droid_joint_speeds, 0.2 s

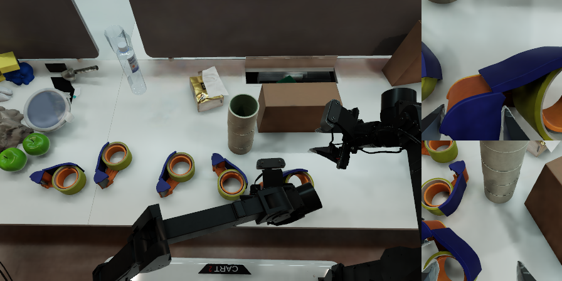R joints -11 90 92 -78 -43 -71, 331 -246 247, 29 64 -71, 91 -42 0, 59. L joints -71 127 113 -58 -35 -67, 250 -138 109, 58 -6 -81, 1 -100 8, 41. Camera -2 5 852, 48 3 -88, 2 -100 -3

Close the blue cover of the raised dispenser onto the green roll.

[0.00, 0.03, 0.02, -0.03, 0.00, -0.02, 0.30, 0.40, 0.18, 0.15, 0.05, 0.74, -0.61, 1.00]
